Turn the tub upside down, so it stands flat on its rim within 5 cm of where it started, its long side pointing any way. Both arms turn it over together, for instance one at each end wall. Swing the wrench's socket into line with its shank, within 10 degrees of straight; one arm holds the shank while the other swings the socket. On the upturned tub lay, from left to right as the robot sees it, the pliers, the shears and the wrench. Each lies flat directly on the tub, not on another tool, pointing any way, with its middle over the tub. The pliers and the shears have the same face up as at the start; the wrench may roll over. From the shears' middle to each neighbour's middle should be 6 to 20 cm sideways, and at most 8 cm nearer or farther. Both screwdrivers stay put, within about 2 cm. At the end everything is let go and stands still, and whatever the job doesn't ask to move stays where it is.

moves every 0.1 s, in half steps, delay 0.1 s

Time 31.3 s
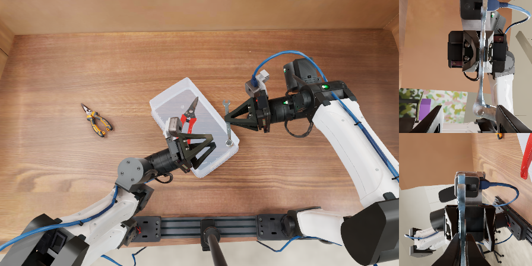C572 R516630299404525490526596490005 L508633289592482535476404512045

L502486504
L503490502
L502492501
hold
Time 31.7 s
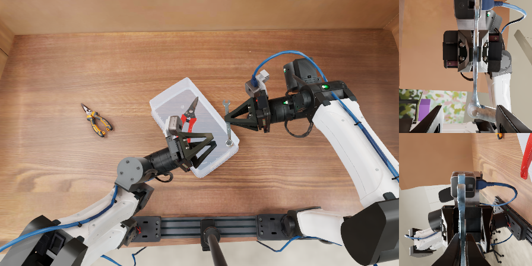C572 R516630299404525490526596490005 L508631289592481535476404510045

hold
hold
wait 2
L526492512
L552484522
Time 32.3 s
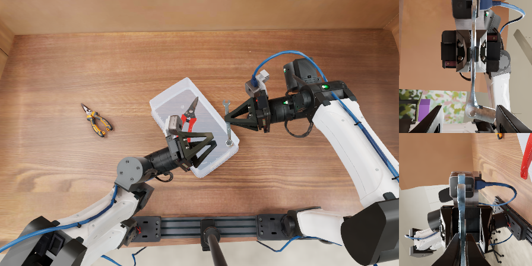C572 R516630299404525490526596490005 L508631289592480535475404510045

L545488522
L542496527499494502500
L544498528499492502500
L548496529499494502500
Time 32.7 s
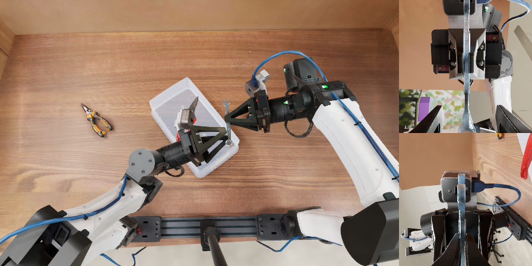C572 R516630299404525490526596490005 L517627292592480533475404509045

L528498511499492502480
L513504494497492501480
L504504483499494502491
L500502478
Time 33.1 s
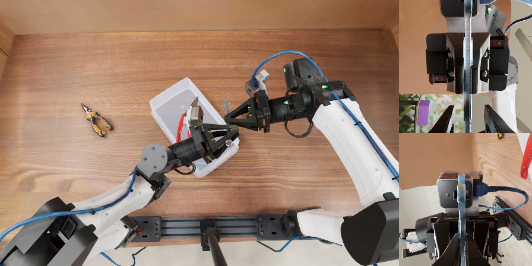C572 R516630299404525490526596490005 L522626293591480535476404510026

L501506469
L502512471
L503512466501506503500
L504512460501510503500
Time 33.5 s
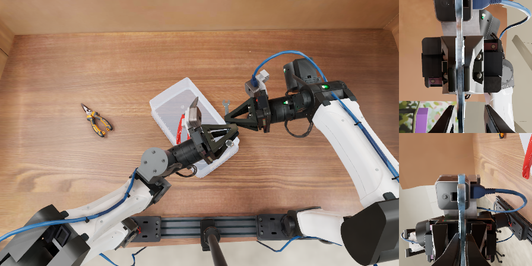C572 R515629299403524490525596490005 L521625293589480540475404508026

L506512454502510501500
L508512451502512501500
L510512452501514503506
R501502503 L510512454502516504506
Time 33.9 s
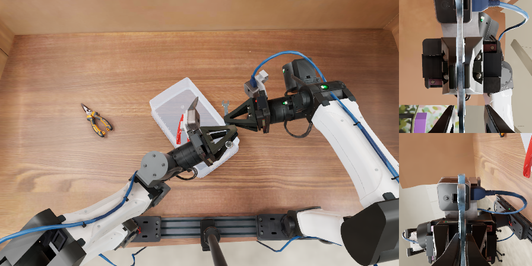C572 R515629299403524490525596490005 L521625293588480543474404508027

R501502503 L510512459502516504500
L508516465502516504500
L508516465502516504500
L510516466502516504500
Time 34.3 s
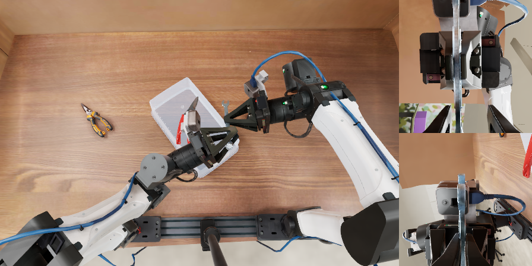C572 R515630299404524490525596490005 L521624291588480542474404508031

L508512469502514504500
L507510478501510503500
R499494497 L499510497
R499492497 L495510511497494501500
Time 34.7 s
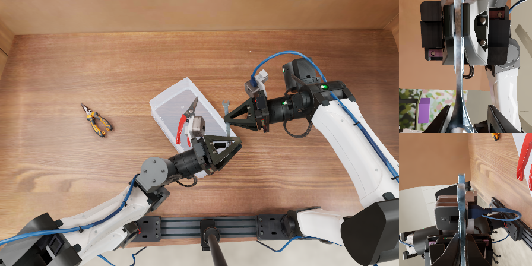C572 R515631299404527491528596491005 L523625285592480533476403509031

R499492497 L493508515497492501500
R499492497 L495508516497492501500
R499492497 L496508514497492501500
R499492497 L497508512497494501500
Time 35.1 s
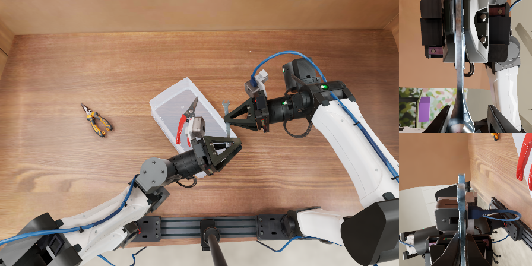C572 R515631299404527491528596491005 L523625285592479533476403508031

R499492497 L498508511496494502500
R498492499 L498508511496494502500
R498492499 L498508511496496502500
R498492499 L499506509
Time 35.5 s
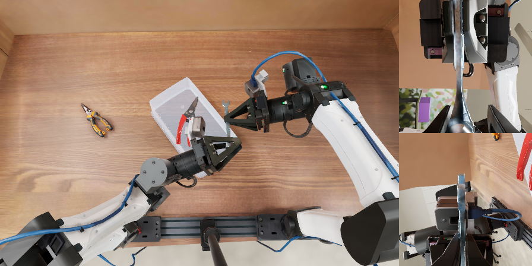C572 R515631299404527491528596491005 L523625285592479533475403508031

R498492499 L497506508
R498492499 L497506508
R499492497 L498504506
R499492497 L498502506
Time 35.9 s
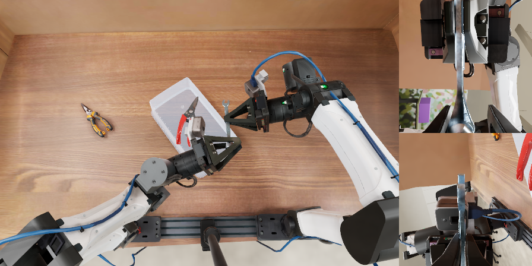C572 R515631300404527491528596491005 L523625285592480533476403508032

R499492497 L498502506
R499492497 L498500506
R499492497 L498500506
R499492497 L498500506
R498492499 L497500505
R498492499 L498500506
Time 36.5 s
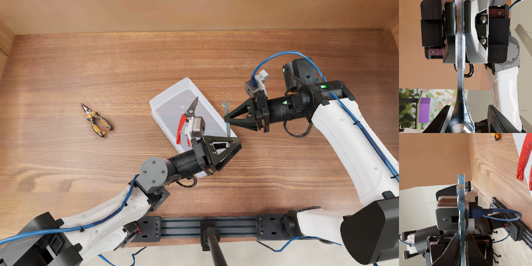C572 R516631300404526491527596491005 L523625285592480533476403508032

R498492499 L500500504
R498494499 L500500504
R498494499 L498500503
R498494499 L498500503
R498496499 L498502503
R498496499 L498502503
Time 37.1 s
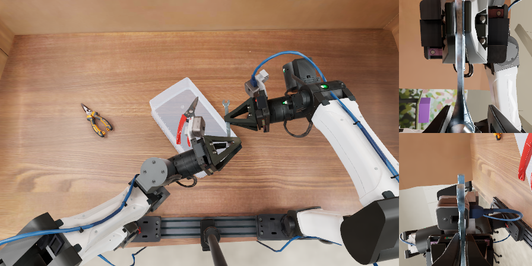C572 R516631299404526491526596491005 L523625285592479533476403508032

L498502503
L500502504
L500502504
L500504504
L500504504498498499468
L500504504498498499468
L500506504497498501470
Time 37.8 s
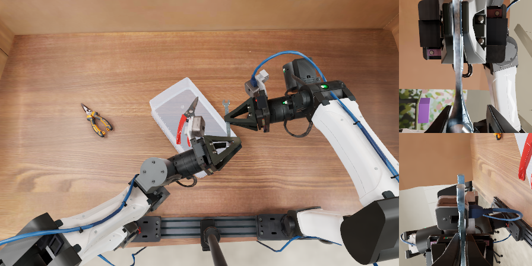C572 R516631300404526491526596491005 L523624285592479533475403508030

L500508504497498501471
L500506504497498501471
L500508504
L500506504
L500506504
L500506504
L500506504
L500506504
L500506504
L500506504
L500506504
L500506504
L500506504
L500506504
L500506504
L500506504500498500514
L500506504500498500505
L500508504
L498506503497498501495
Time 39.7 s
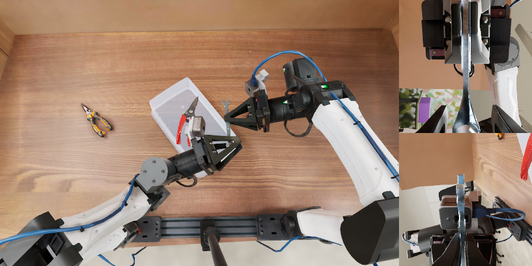C572 R515630300404525491526596490005 L523625285592479533475403508037

L498508503
L498504503
L498504503
L496506507
L495506511
L495508511
L495508511
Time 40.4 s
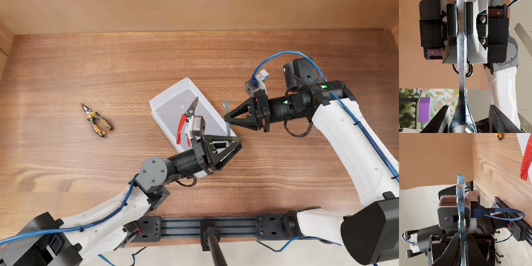C572 R516630300404525491526596491005 L523625285592479533475403508034

L495508511
L495508511
L495508511
L495508511
L495508511
L495508511
L495508511
L495508511
L495508511497494501500
L495508511497494501500
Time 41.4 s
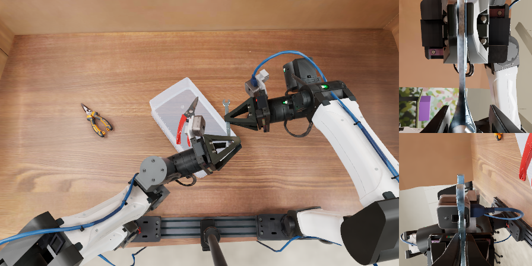C572 R516630300404525491526596491005 L523625286593479532476403508034

L495508511497494501500
L495506511497494501513
L495506511497494501513
L495504511498494499506
R500506500 L493500510499494497500
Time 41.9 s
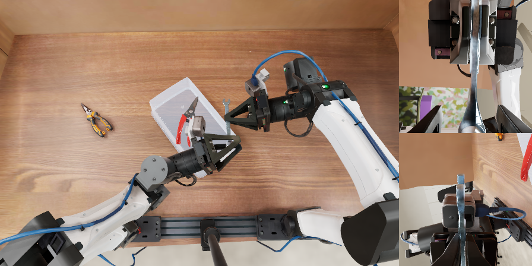C572 R516630300404525491526596492005 L523626286593481532477403509047

R500504500 L493500510499494497500
R500506500 L493502510498494499500
R500504500 L493502510
R500504500 L493502510
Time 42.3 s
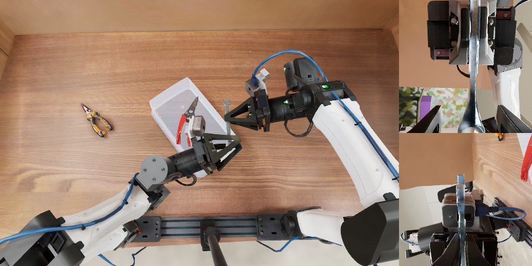C572 R516630300404525491526596492005 L523626286593480532476403509047

R500504500 L493502510
R500504500 L493502510
R500504500 L493502510
R500504500 L493502510
R500504500 L493502510
R500504500 L495502508
R500504500 L495502508
R500504500 L495502508
R500504500 L495502508
L495502508
L495502508
L495502508
L495502508
L495502508498496499514
L495502508498496499514
R500504500 L495498508499496497507
R500506500 L494494506
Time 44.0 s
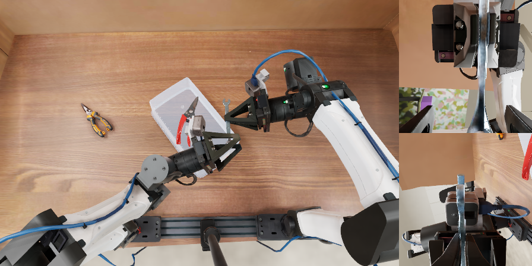C572 R515629300403524491525596490005 L523627286593481533477403510061

R502506501 L494494506
R502506501 L494494506
R500506500 L493496510
R500506500 L492496516
R500506500 L491496521
L492494523
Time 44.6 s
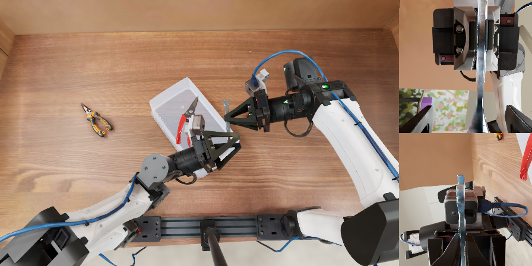C572 R515630300404526491527596491005 L523627287592481533477403509061

L494492517
L496490509
L499490502
L499488497
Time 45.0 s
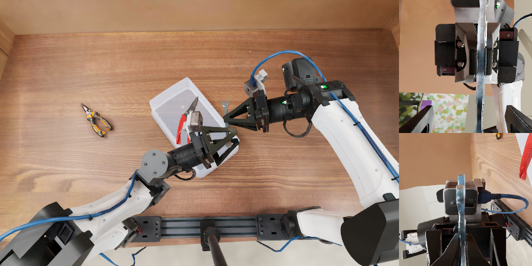C572 R515630299404526490527596491005 L522628290592482535477403510061

L499488497
L499488497
L499488497
L499488497
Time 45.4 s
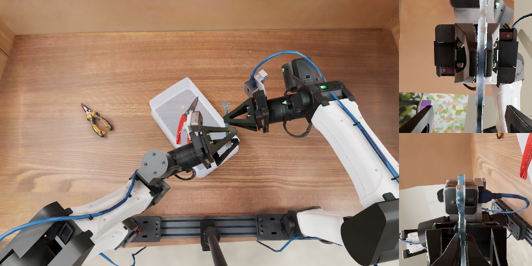C572 R515630299404526490527596491005 L522628290592482535477403510061

L499488497
L499488497
L499488497
R501504503 L507488485506506499500
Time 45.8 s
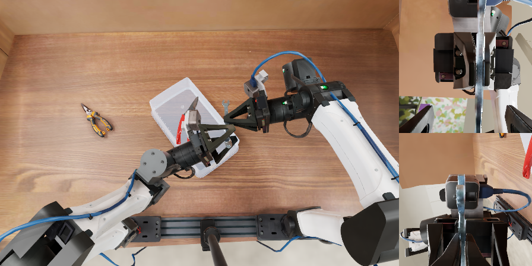C572 R515629299403524490525596490005 L521628292591482538476404510061

R501506503 L509490482506508499500
R501506503 L509490482506508499500
R501506503 L509490482506508499461
R501506503 L508490484506508499461
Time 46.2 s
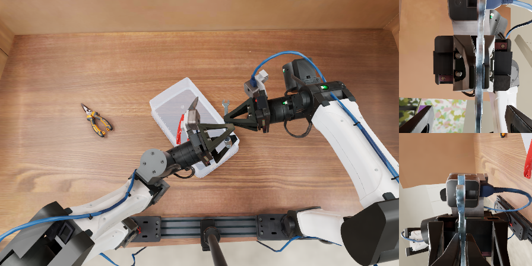C572 R515630299403524490525596491005 L520627293590480539475404509051

R499500502 L510502485502510504482
L511508483501510506492
L511508483501510506492
L511504483502510504492
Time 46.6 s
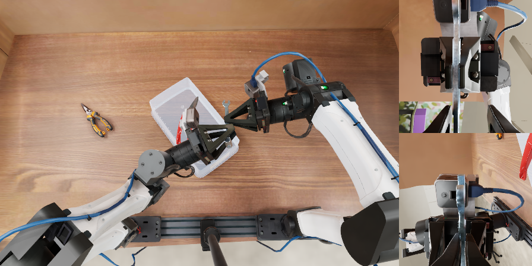C572 R515630299404525490526596492005 L520625293589478540473404508031

L512504477502510504490
L511502472502510504490
L513502465503510502490
L513502461503510502490
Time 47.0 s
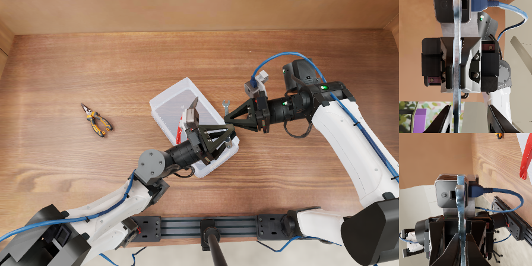C572 R515630299404525490526596491005 L520625293589479541473404509031

R501498503 L515506462502510504490
R501498503 L515504458503510502490
R501498506 L516506453505512503490
R501500506 L516506453505514503490
